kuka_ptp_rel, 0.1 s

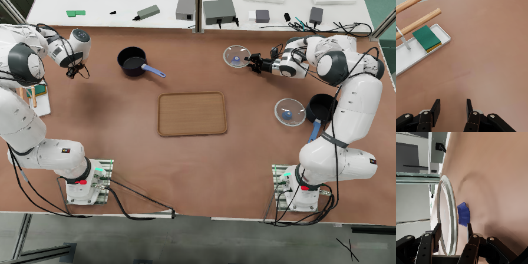R joints -8 48 15 -103 104 133 -62, 697 -306 49, 48 79 -38, -19 -32 -93, 45. L joints 1 15 6 -131 49 140 -107, 529 674 115, 5 54 -84, 96 -27 -12, 45. Camera -224 -22 1153, 38 0 -93, 2 -100 1

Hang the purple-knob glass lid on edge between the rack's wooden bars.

R: PTP_REL {A1 -0.01, A2 0.06, A3 0.01, A4 0.10, A5 -0.12, A6 0.03, A7 0.11}
R: GRIP(4.1)
L: GRIP(44.8)
